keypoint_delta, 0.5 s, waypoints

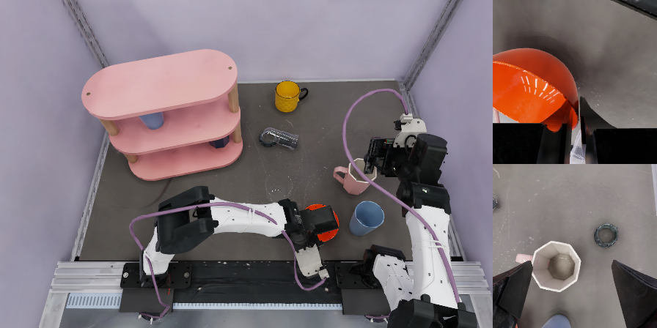R 348 755 443, -1 51 86, 100 2 0, 88. L 134 918 294, 30 95 9, -91 31 -27, 6. Camera 960, -3 87 49, 100 4 0

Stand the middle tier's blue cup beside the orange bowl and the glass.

R500500500496500500505500500 L500500500476507493520493506
